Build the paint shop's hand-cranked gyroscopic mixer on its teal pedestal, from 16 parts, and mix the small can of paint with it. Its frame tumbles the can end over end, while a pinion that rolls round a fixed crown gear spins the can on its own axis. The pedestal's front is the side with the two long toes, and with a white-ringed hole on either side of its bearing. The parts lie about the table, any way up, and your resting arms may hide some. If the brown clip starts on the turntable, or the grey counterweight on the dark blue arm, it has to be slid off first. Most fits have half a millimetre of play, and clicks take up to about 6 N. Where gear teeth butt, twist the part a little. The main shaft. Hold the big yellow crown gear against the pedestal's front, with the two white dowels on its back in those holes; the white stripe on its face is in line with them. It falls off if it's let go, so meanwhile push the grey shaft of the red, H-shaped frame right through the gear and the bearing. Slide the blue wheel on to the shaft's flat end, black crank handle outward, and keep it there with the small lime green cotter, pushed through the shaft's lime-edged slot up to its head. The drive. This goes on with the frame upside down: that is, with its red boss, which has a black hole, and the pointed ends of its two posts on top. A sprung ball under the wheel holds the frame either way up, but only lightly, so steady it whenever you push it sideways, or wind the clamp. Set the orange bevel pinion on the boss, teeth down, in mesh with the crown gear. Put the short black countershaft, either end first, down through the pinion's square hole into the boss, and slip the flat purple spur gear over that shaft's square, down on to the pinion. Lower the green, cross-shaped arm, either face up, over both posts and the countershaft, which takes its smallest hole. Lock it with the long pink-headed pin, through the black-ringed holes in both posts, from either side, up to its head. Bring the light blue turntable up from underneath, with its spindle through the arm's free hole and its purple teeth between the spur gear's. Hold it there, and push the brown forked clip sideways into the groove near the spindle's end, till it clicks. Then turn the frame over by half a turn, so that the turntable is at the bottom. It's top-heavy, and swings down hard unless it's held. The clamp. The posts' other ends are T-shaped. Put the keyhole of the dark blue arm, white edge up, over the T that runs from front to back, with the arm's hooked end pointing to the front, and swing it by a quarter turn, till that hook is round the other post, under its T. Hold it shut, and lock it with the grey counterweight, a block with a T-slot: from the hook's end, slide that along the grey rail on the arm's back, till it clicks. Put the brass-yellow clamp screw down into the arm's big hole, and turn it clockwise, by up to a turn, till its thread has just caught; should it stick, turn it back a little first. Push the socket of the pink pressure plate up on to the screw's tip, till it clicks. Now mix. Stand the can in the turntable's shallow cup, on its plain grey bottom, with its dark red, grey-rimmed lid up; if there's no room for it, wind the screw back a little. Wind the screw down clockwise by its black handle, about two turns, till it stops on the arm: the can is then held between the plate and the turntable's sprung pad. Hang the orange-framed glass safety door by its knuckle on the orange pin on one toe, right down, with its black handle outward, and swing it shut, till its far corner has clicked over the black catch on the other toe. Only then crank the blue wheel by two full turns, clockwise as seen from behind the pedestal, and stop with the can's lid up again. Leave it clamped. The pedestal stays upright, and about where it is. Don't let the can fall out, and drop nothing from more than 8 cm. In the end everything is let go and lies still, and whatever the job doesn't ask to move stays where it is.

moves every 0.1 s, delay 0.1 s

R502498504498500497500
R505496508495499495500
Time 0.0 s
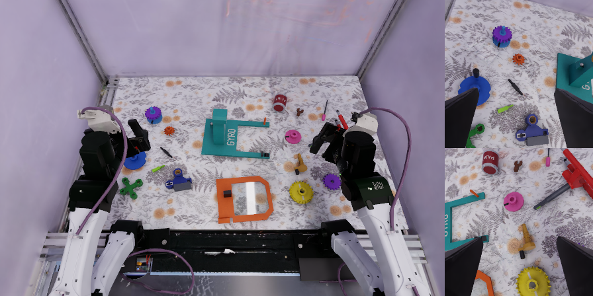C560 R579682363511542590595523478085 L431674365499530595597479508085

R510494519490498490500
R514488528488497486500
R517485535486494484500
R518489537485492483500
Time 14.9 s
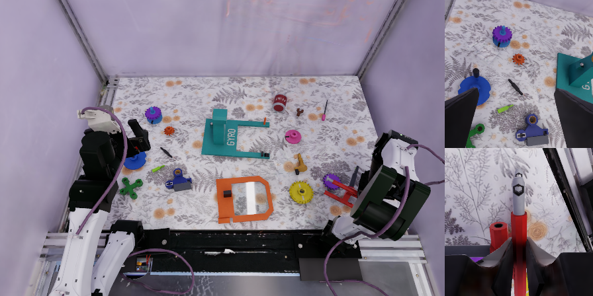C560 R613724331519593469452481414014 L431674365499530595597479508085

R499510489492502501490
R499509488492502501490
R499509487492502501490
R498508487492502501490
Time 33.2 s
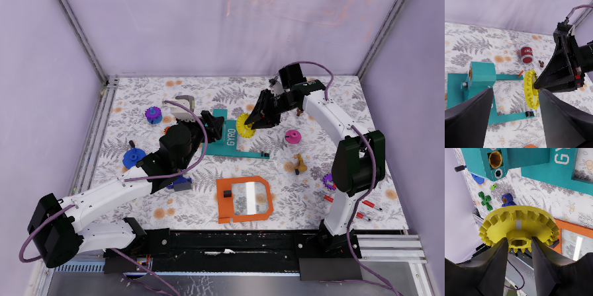C560 R518692390430568521567573488028 L492670377537507593586460469051

R468469514502496519490
R471470511502496518490
R472470511502496517490 L501502500
R473471510502495516490 L500503500
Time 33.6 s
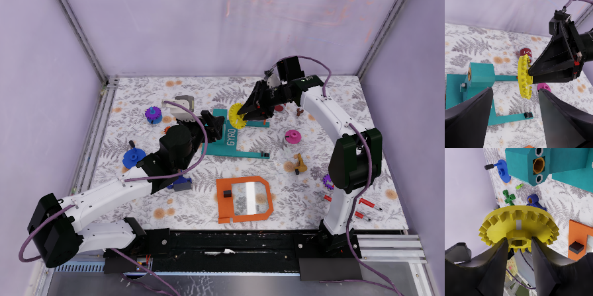C560 R512685393422559520558581488028 L493670377536507593586459469051

R475474510503495515490 L500503500
R479479508503495513490 L500502500
R482483506502496511490
R483484506502496510490
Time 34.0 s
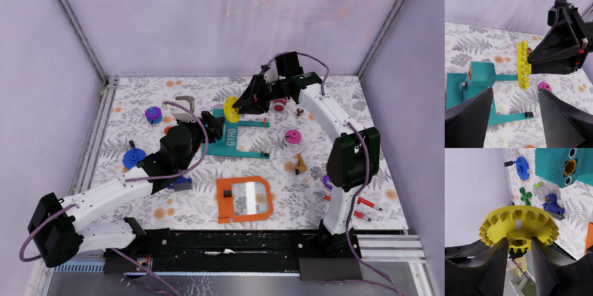C560 R509680394417552519551585489028 L493671377536507593586459470051

R484484506503496510490
R484485506503496510490
R484486505503495510490
R485486505503495509490
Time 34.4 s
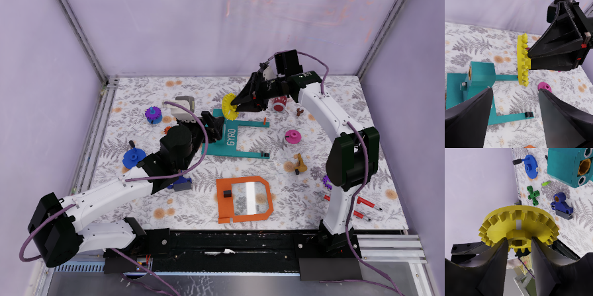C560 R507677395414549518547587489028 L493671377536507593586459470051

R486489505504496508490
R488491505504496507490
R489493504503497506490
R490494504503497505490
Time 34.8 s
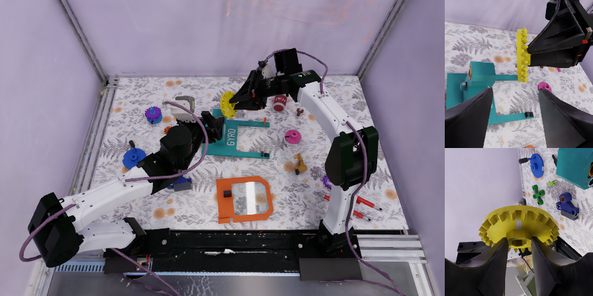C560 R506675395413546517545589490028 L493671377536507593586459470051

R490495504503497505490
R490495504503497505490
R491496504503497505490
R493496503503498504490
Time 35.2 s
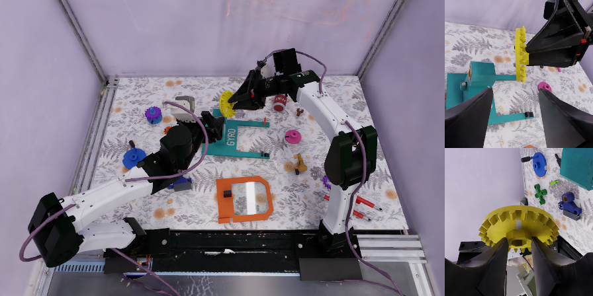C560 R504675395412544516543590491028 L493671377536507593586459470051

R497495503503499503490
R499496502
R500498501
hold
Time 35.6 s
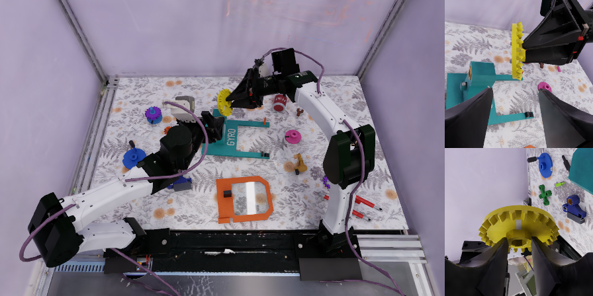C560 R503674396410541516541591494028 L493671377536507593586459470051

hold
hold
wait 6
L502501506500500500488
L505502512501500500488
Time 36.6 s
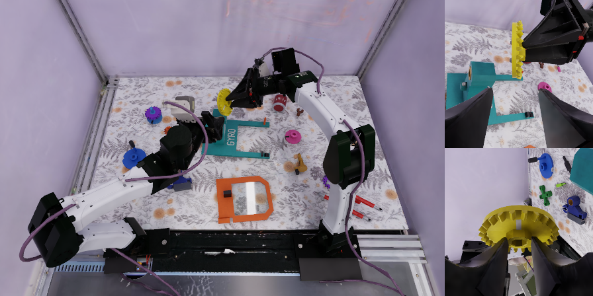C560 R503674396410541516541591494028 L493671377536507593586459470048

L508504517501500500491
L509501519
L506494519503499499500
L503486514504499497500
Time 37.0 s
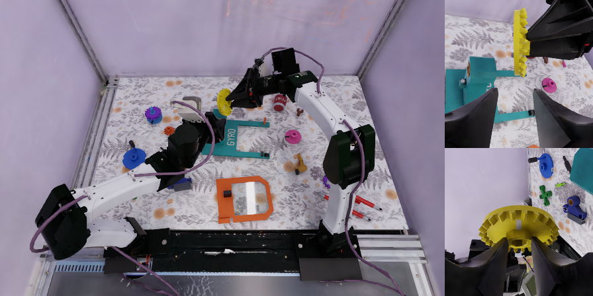C560 R503674396410541516541591494028 L495677380536511593587461471039

L502483512505499497500
L502484511505500497500
L502487513504499498500
L502490513504499498500
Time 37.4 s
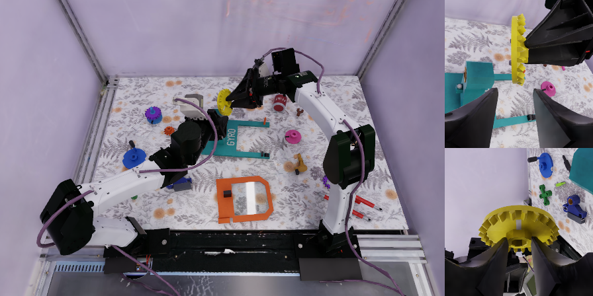C560 R503674396410541516541591493028 L497677383536510593587460470039

L502490513503499499500
L501490512504500499500
L500488510504500498500
L499487508504500498500
